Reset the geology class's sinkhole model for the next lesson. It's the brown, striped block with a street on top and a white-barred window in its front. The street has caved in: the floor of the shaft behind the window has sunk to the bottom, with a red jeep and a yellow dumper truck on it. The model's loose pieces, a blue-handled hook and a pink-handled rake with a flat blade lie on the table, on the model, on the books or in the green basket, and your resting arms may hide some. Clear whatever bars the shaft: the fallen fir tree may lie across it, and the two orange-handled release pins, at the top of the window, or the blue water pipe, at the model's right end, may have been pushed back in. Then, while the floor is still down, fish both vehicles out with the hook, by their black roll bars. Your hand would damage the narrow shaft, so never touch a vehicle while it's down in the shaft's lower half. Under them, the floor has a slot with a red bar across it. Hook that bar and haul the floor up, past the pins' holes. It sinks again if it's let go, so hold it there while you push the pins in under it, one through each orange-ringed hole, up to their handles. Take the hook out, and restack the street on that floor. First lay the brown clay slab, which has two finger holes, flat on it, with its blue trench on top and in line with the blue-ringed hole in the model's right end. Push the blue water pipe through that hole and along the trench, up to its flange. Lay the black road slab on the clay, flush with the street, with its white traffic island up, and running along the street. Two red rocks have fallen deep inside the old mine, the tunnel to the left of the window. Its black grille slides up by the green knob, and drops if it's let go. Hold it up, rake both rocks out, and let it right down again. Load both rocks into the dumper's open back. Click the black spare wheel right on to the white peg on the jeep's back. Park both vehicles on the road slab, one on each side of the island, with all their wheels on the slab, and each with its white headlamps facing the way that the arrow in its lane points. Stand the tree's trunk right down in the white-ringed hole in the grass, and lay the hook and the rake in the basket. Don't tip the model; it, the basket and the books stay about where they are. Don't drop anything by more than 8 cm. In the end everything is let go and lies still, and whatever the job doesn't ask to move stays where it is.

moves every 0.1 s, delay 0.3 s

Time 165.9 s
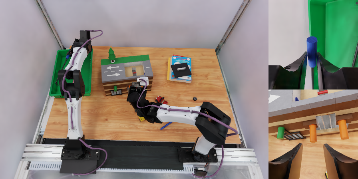C560 R495702371478533592596526514040 L391709443427552545559581500015

L495540491494497505490
L495536490494497505490
L495523490495497505490
L495510491496497505490
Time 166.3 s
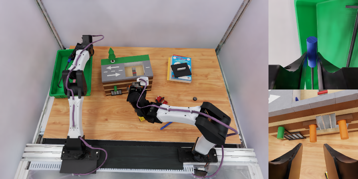C560 R495702371478533592596526514040 L390721443426554541558582497015

L495505490497497505490
L495505489496497505490
L495505488495497505490
L495504489495497504490
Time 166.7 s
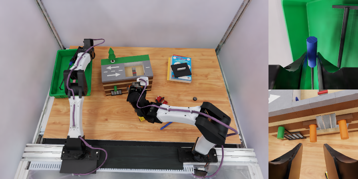C560 R495702371478533592596526514040 L390726443426554541558582497015

L496504490496497503490
L497502492497498503490
L498503493497499502490
L499502496
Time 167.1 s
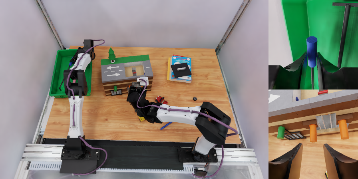C560 R495703371478533592595526514040 L389726442424552539556583497016

L500496500
L500494502
L500494502
L500494502
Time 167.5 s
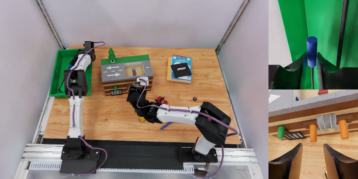C560 R495703371478533592595526514040 L389729439423552536554584495015

L500495502
L501495502
L501495502
L501495502
L500495502
L500495502501500500516
L501495502501500500516
L500495502501500500515
L501497501
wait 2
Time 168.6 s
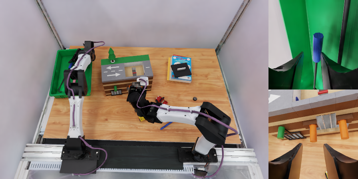C560 R495703371478533592595526514040 L389727440423552536554584495030

hold
hold
hold
R517503495494503500500 L507493497
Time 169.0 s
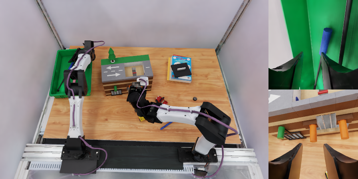C560 R495703371478533592595526514040 L389727440423552536554584495030

R534507489489505500500 L514487494
R556510482483508500500 L515471494501500500500
R571511477479511501500 L514455495504499500500
R578515474476513501500 L513443496506500500500
R579522471473513500500 L509436497508499500500
R580529468471512498500 L506445496507499500500
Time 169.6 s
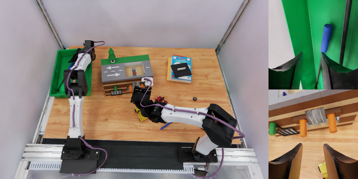C560 R506703368482542589596529506040 L390724438422553535554584492030

R581531465470512497500 L505457496505499500500
R580531463470511497500 L505478495
R579529461470510498500 L506492496
R577528461469510499500 L506498497
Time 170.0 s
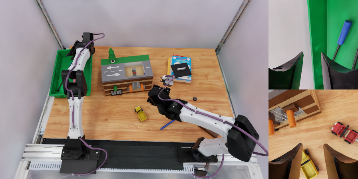C560 R530705363493560580594531485040 L391706439422549539553585499030

R576528460469509499500 L506498499
R572527458469507499500 L506497500
R569527457469505499500 L506497501
R565524457470503500500 L505497501
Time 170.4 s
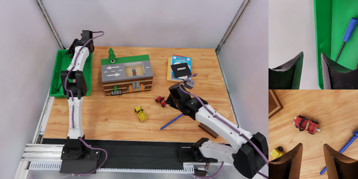C560 R555709358504577564588528462040 L391705437422550538553585497030

R561522458471502501500 L503497501
R557519461472501502500 L501497500
R553515465474500503500 L499496500
R543508473479498503500 L499496500
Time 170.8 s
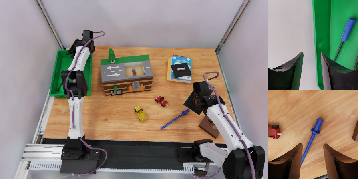C560 R579715349512590541580516442040 L393705438422550538553585498030

R534502480485497503500 L499497500
R517498487490495502500 L499497500
R505497492494494502500 L499498500
R498496495496495502500
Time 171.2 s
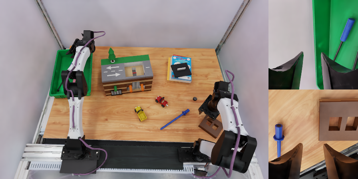C560 R597720341512597519574503433040 L393705438422550538553584499030

R497496496497496502500
R497496496498497502500
R497496497498498502500
R498496497
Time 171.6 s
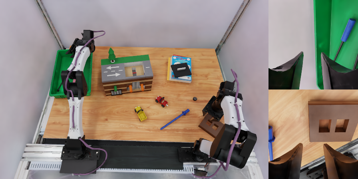C560 R599720340511598516576502435040 L393704438422550539553584499030

R498497498
R499499498
hold
hold
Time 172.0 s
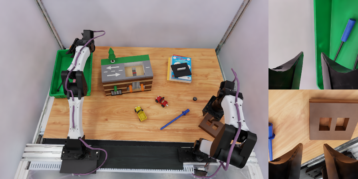C560 R598719339509598515578502437040 L393704438422549539553584499030

hold
hold
R503509502
R505518504
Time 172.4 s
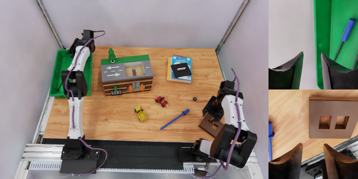C560 R598719339509599514578502437040 L393704438422550539553584499030

R507529507500502499500
R509539507
R507539505
R508534505502503499500
R506525505503502498500
R505521504503502498500
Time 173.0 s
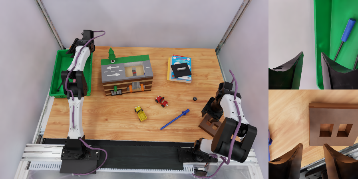C560 R599728340508599511577501437040 L393704438422550539553584499030

R503515502503501499500
R502511500
R501508498
R500507497
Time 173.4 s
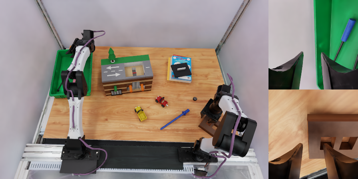C560 R600733342509599513577502436040 L393704438422550539553585499030

R499507496
R499506496
R500503499
hold
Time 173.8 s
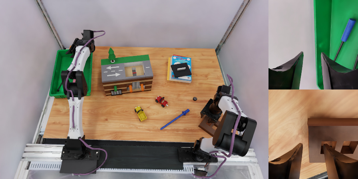C560 R601734342509599514577502436040 L393704438422550539553585499030

hold
hold
hold
R499500499499500500460
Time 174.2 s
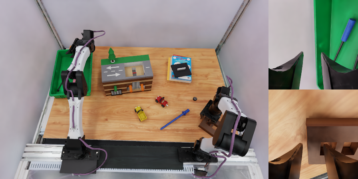C560 R601735341509598515576503436040 L393704438422550539553585499030

R500500499499500500460
R500500499499500500475
R500500499499500500479
R500500499499500500479
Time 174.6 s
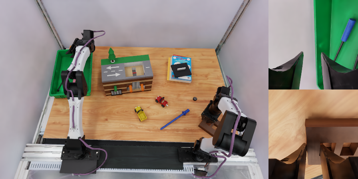C560 R601735341509598515576503436022 L393704438422550539553585499030

R500500499499500500479
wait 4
R499488499 L509497488500498492496
R499476499 L518492477500497484500
R490457502508493500490 L531486461500494473500
R483442508517486501490 L542481450501493464500
R472436510527477501490 L551477442501492458500
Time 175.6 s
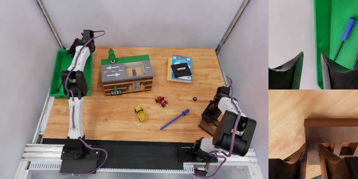C560 R600735340508599512576502435022 L393704436423552537556583499027

R463438511531469501490 L556479436500492454500
R460450508532465498490 L559484435499491452500
R461459505532463494490 L561490436497491451500
R464470502531463490490 L564497436495490449500
